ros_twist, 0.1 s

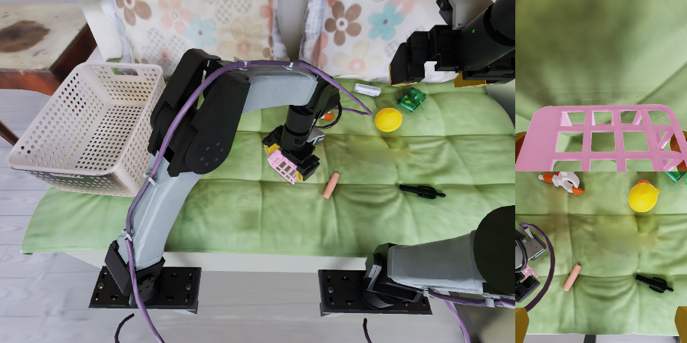R 278 -276 310, 45 0 -89, 0 -100 0, 93. L 294 -67 40, -5 8 -100, -71 -70 -2, 87. Camera -83 1 570, 55 1 -83, 2 -100 0

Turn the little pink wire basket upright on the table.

right_twist: {linear: {x: 0.000, y: 0.000, z: 0.000}, angular: {x: 0.00, y: 0.00, z: 0.00}}
right_gripper: {position: 0.093}
left_twist: {linear: {x: -0.004, y: 0.010, z: -0.009}, angular: {x: 0.01, y: 0.03, z: 0.00}}
left_gripper: {position: 0.046}
